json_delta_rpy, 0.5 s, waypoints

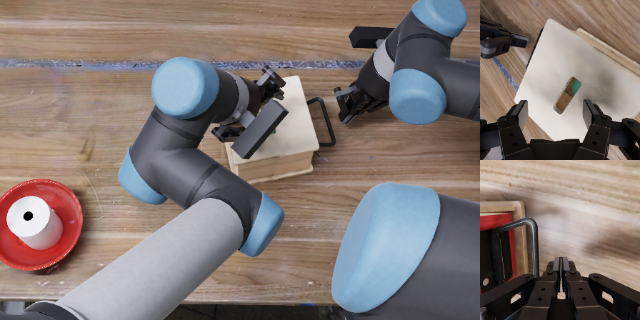R 626 -204 61, -8 32 -94, 20 -92 -33, 3. L 585 -46 154, 35 -38 -86, -58 63 -52, 60. Camera 108 -8 1046, 40 0 -92, 0 -100 0

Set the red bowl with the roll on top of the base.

{"right": {"position": {"x": -4.2, "y": -37.1, "z": 123.0}, "rotation": {"roll": -16.4, "pitch": -3.9, "yaw": 0.6}, "grip": 0.84}, "left": {"position": {"x": -32.9, "y": 114.1, "z": 32.0}, "rotation": {"roll": 15.0, "pitch": 14.1, "yaw": 2.4}, "grip": 0.63}}
